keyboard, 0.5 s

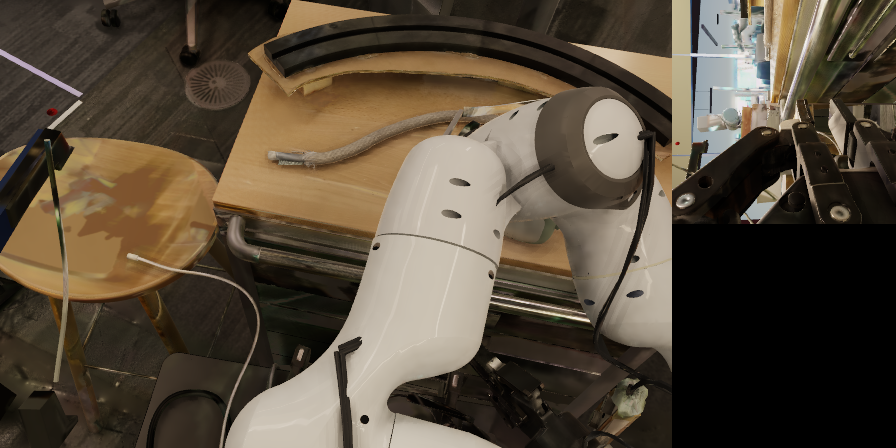R 186 809 292, -59 4 81, 5 100 -1, 19. Camera 794, 0 85 52, 100 0 0

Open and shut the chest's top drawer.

> d1 f2 w1 x1
